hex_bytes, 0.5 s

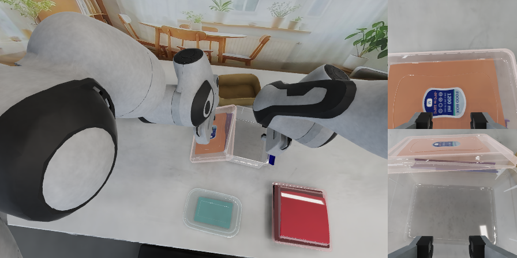R 228 666 375, -29 96 6, 20 0 98, 33. L 62 680 409, 25 97 -5, 19 0 98, 34. Camera 768, 1 87 49, 100 -1 0

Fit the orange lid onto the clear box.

95D7F188F82E8C47B38E2AB679E8657F57F87A58CF
